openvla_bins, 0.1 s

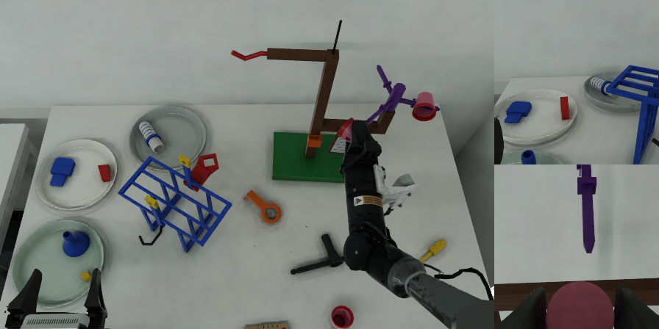R 194 -53 791, 1 -86 51, -5 51 86, 37. L -293 185 716, -2 -82 57, 100 -1 2, 89. Camera 912, 0 -50 -87

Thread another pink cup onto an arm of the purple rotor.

128 129 129 128 128 128 78 128 128 128 128 128 128 255
